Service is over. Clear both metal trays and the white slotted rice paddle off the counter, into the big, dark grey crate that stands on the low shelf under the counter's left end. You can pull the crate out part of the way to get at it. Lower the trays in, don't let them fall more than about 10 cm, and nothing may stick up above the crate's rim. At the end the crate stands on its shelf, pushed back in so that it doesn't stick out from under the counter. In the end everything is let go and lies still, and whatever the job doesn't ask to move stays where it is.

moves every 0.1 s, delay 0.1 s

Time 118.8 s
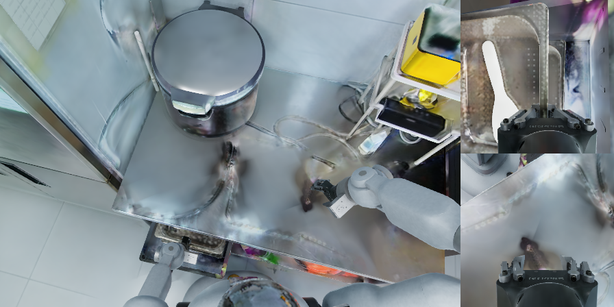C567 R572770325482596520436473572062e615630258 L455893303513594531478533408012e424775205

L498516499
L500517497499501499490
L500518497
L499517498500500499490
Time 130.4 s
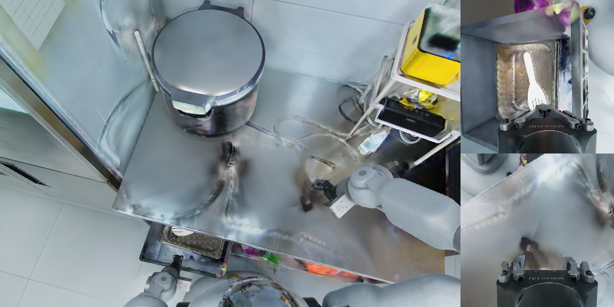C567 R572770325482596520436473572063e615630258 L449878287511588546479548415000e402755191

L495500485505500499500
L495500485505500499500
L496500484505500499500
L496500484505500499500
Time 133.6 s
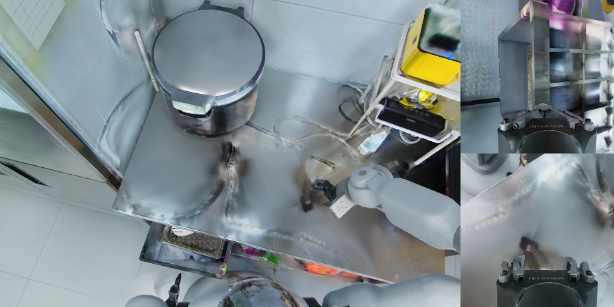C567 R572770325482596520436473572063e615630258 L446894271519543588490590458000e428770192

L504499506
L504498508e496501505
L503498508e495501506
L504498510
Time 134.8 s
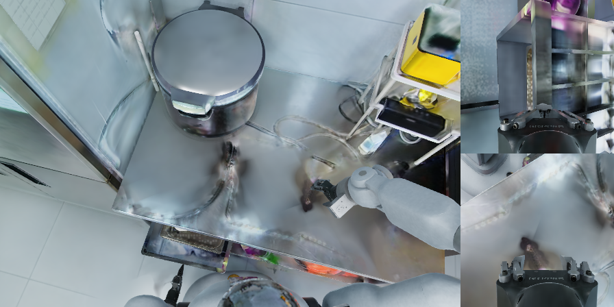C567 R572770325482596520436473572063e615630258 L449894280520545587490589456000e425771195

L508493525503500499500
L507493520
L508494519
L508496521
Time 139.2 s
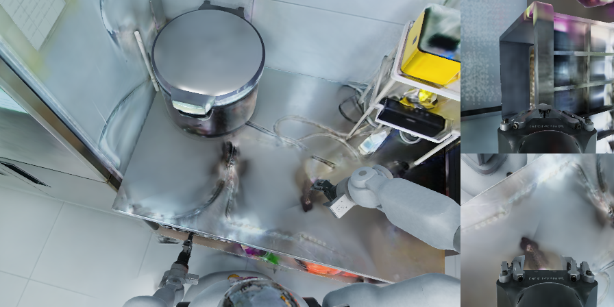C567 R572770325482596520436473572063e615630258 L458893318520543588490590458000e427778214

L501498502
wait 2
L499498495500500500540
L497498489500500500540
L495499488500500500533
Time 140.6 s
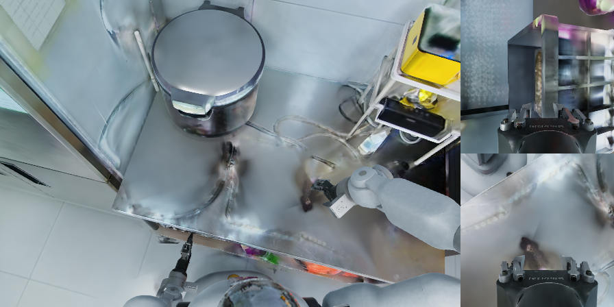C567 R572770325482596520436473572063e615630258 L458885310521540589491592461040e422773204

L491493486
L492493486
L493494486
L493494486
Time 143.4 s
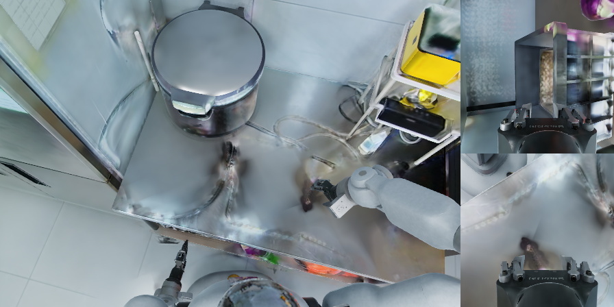C567 R572770325482596520436473572063e615630258 L454871300520542588491591459040e411762192

hold
hold
hold
hold
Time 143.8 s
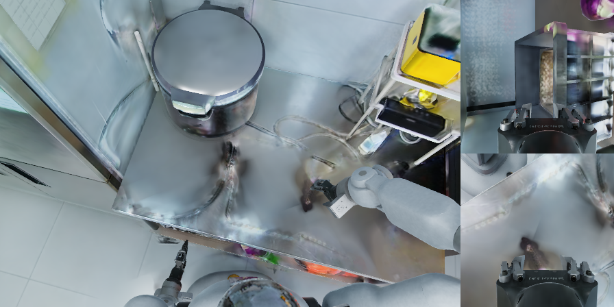C567 R572770325482596520436473572063e615630258 L454871300520542588491591459040e411762192

done
